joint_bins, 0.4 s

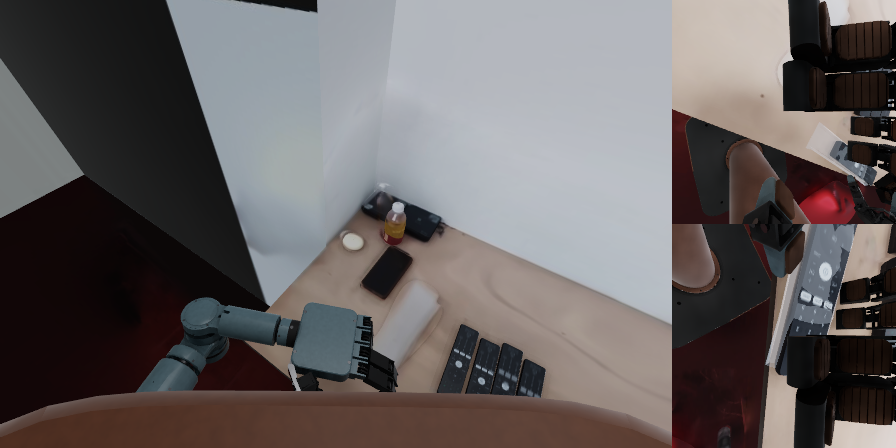R joints 60 -112 30 36 -114 -114 -53, 91 -220 22, 2 -2 -100, -55 84 -2, 50, tips -71 -71 109, -86 -136 118, -60 -143 115, -14 -81 61, 6 -92 52. L joints -95 -100 -77 73 -79 -83 -83, 222 -22 120, -15 1 -99, 21 -98 -5, 76, tips -77 69 112, -89 154 115, -67 169 113, -12 83 61, 8 92 53. Torso joints 154. Base. Camera 59 -1 712, 68 1 -73, 1 -100 0

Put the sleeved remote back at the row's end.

122 133 122 155 120 132 95 0 128 128 128 128 128 128 128 128 128 128 128 128 128 128 128 128 128 128 128 128 128 128 133 128 128 128 128 128 128 128 128 128 128 128 128 128 128 128 128 128 128 128
